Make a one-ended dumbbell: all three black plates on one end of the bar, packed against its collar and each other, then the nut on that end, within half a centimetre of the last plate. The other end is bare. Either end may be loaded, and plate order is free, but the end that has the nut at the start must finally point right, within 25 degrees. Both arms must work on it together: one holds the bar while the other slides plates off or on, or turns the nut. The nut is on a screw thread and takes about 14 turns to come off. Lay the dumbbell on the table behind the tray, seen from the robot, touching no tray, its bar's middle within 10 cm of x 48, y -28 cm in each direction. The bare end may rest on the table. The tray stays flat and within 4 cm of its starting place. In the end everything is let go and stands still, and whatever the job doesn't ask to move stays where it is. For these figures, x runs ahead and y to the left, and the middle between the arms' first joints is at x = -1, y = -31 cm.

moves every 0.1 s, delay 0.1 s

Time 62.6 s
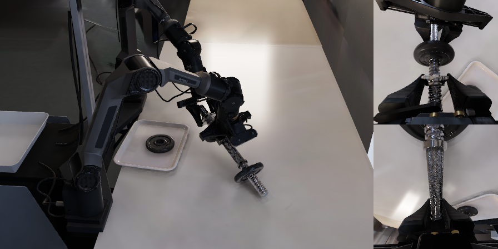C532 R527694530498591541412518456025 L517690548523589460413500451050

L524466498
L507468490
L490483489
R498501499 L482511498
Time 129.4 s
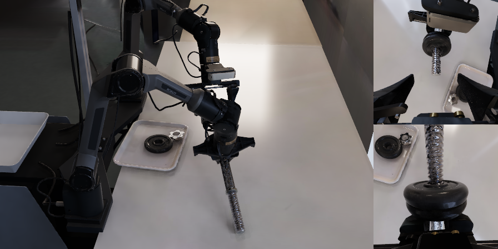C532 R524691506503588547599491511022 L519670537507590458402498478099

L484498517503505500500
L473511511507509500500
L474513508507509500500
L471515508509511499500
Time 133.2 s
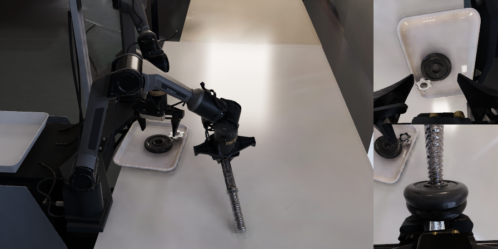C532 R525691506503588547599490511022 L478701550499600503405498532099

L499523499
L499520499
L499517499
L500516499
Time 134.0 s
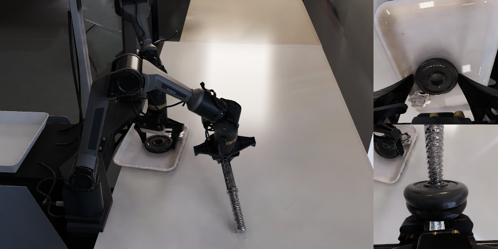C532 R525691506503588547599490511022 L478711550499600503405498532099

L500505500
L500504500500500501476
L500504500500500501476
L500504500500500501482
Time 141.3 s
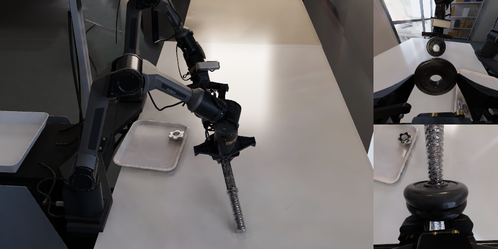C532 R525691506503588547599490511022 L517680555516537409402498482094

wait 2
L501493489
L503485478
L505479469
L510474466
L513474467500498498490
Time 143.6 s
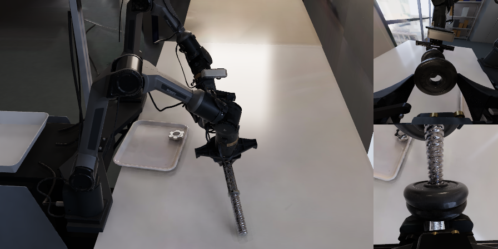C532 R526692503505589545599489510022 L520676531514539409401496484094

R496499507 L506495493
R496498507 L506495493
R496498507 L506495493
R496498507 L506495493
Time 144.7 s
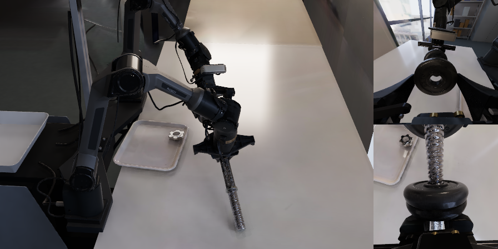C532 R524691508502588548599491513022 L519674539515539409402497483094

R504501492 L496507530
R504501493 L497507526
R503501495 L498505521
R502501497 L499502512
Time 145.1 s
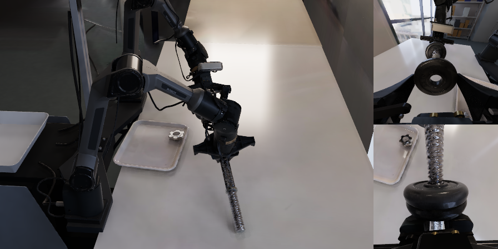C532 R524691506503588547599491511022 L518677548515538409402497482094

L499503510
L499504510
L499505510
L499505509
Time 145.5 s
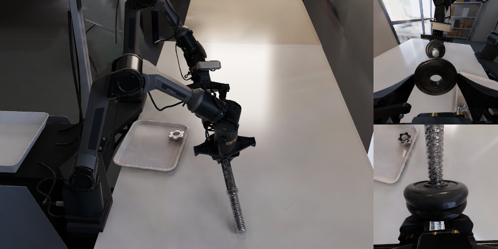C532 R525691506503588547599490511022 L517678552516538409402498482094

L499504508
L499504508
L499504508
L499504506
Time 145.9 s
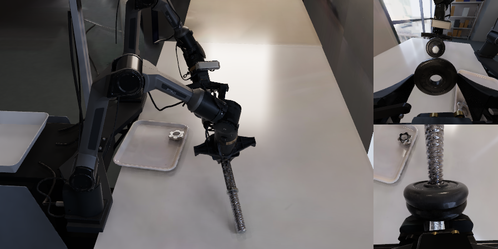C532 R525691506503588547599490511022 L517680554516538409402498482094

L500502504
hold
hold
hold
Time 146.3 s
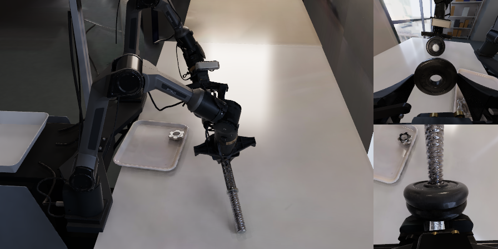C532 R525691506503588547599490511022 L517680555516538409402498482094

hold
L502493489
L504485477
L507479468
L511473465
L514473466
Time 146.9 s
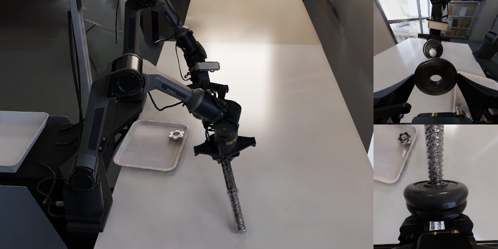C532 R525691506503588547599490511022 L516677547512538408401497486094

L514475469500497499490
L512481478500497499490
L511488482500496499490
L511494482500496498490
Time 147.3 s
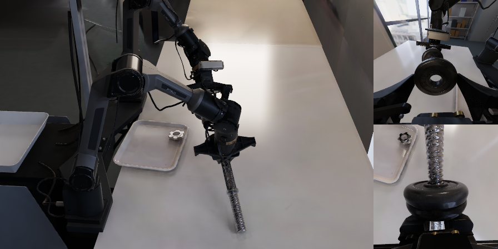C532 R525691506503588547599490511022 L517673539511539409401497486094

L512495487500496498490
L512497487500497498490
L511499487500497498490
L511498490500496498490
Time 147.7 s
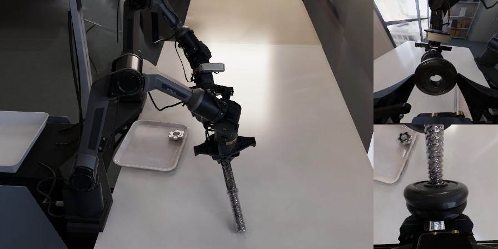C532 R525691506503588547599490511022 L518673535512539409401496486094

L511497490500496498490
L511497490500497498490
L511497490500497497490
L510497490500497497490
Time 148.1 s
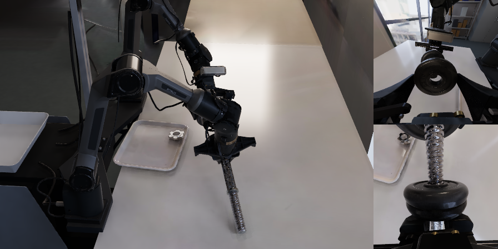C532 R525691505504589546599490511022 L519675533512539409401496485094

R499499502 L510497488500497497490
R498498504 L509496487500498498490
R498498504 L508496489
R497498506 L507496492
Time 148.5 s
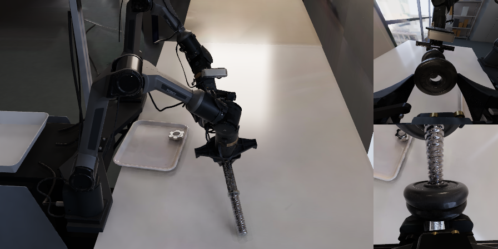C532 R526692503505589545599489510022 L520675531513539409401497484094

R497498508 L506495493
R497498508 L506495493
R497498507 L506495493
R497498507 L506495493
R497498507 L506495493
R497498507 L506495493
R497498507 L505492502
R497498507 L503488511
R497498507 L501487520
R498499504 L499487526
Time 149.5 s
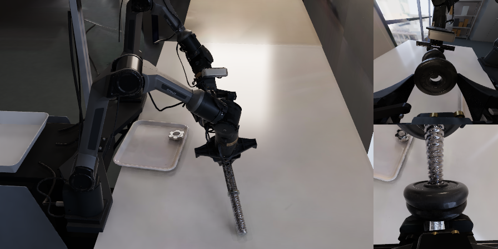C532 R525691506503588547599490512022 L520675534514540409401497484094

R501499497 L497494529
R505500491 L496502531
R507501489498503498490 L496508530
R506501491498502498490 L497508526499499497490
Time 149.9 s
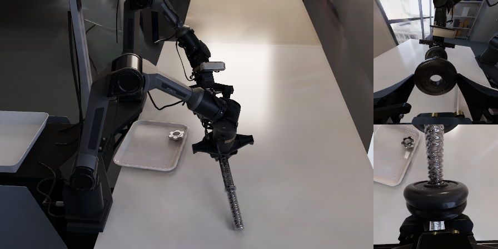C532 R523691507502588548599491512022 L518676544514539409402496483094

R504501494 L498506521499500497490
R503501498 L499503512
L499503510
L499504509
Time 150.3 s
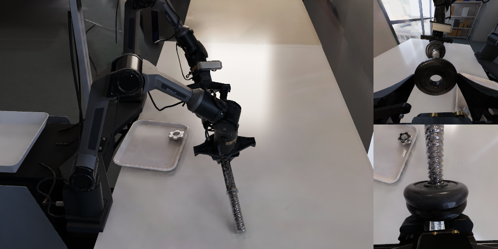C532 R525691506503588547599490511022 L518677550515538409401498483094

L499505510
L499505509
L499505508
L499504508
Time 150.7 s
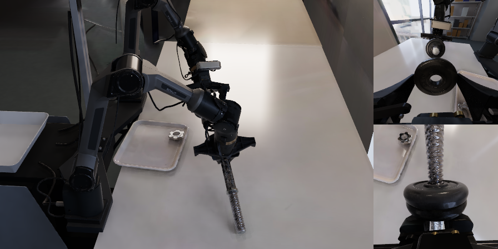C532 R525691506503588547599490511022 L517679553515538409401498483094

L499504508
L499504506
L499502503
hold
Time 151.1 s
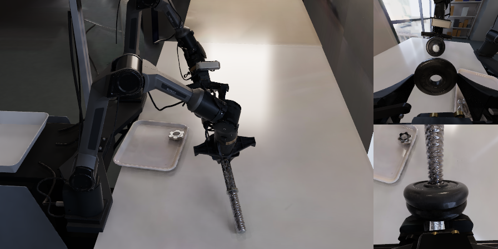C532 R525691506503588547599490511022 L517680555515538409401498483094

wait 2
L501493489
L503486478
L506480469
L511475466
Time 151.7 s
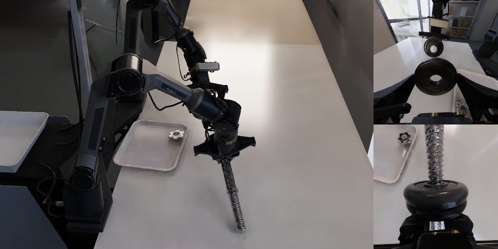C532 R525691506503588547599490511022 L515679550512539409401497486094

L514475466500497498490
L514478468500496498490
L512483478500496498490
L511490482500496499490
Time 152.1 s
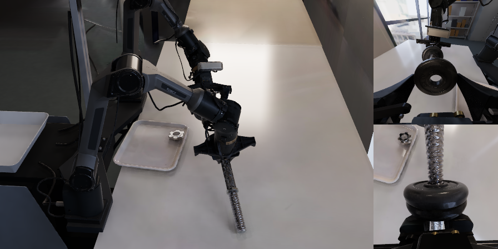C532 R525691506503588547599490511022 L517674540511539409401497486094

L511494483499496498490
L513497483499496498490
L513499484500496498490
L511498489500497498490
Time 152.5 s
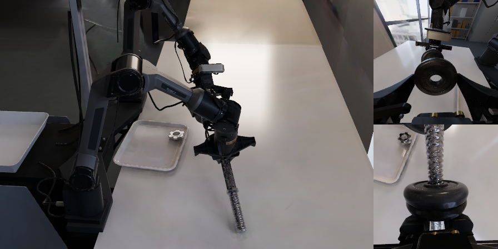C532 R525691506503588547599490511022 L518674535512539409401496485094

L511498490500497498490
L510497490500497498490
L510497490500497498490
L511497489500497497490
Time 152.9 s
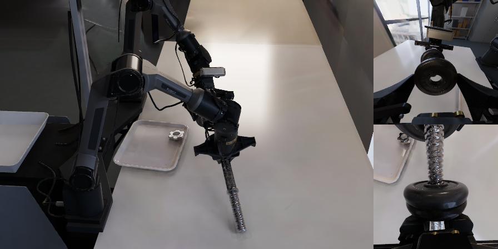C532 R525691506504589546599489511022 L519676534513539409401496485094

R498499501 L510497488500498497490
R497499503 L509497487500498497490
R497499504 L508497490
R497499505 L507496492
